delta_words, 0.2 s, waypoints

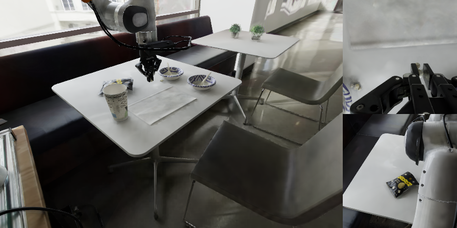R -105 364 815, 1 100 1, -77 1 -64, 15. Camera 442, -1 57 82, 100 1 0

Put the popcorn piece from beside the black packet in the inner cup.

R left 10 up 18 near 14 tipnear 1 close 15
